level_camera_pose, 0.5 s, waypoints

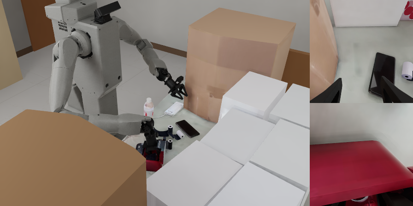R 2 1267 1310, 20 97 -16, 97 -22 -12, 38. L 192 1132 1730, 68 46 -58, -65 0 -76, 51. Camera 1315, 0 56 83, 100 0 0
R501817578520597484597478488038 L548783682568546442435500424051

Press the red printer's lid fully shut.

R496799578528595488595471488037 L548783682568546442435500424052
